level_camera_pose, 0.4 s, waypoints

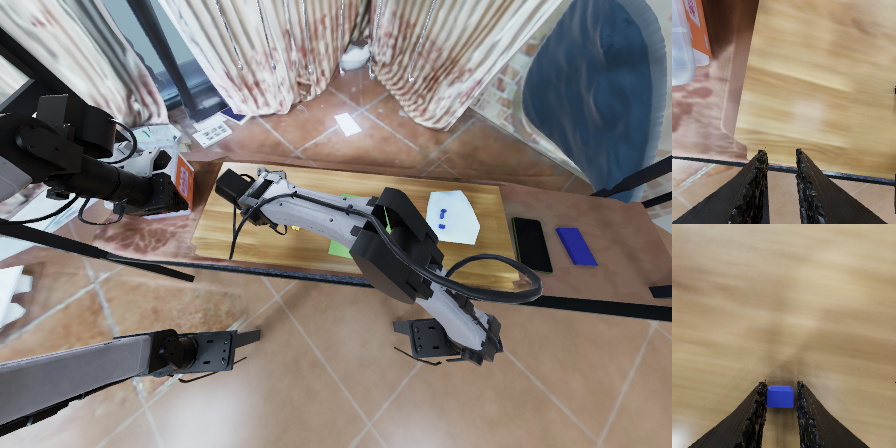R -147 540 284, -4 87 49, 100 -1 10, 22. L -346 420 225, 11 97 22, 98 -14 14, 21. Camera 555, 1 92 40, 100 -2 0
R463635321496587549600499510022 L413605306511597522598486514021

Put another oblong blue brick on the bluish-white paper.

R464629321496587548600499510010 L413605306511597522598486514022
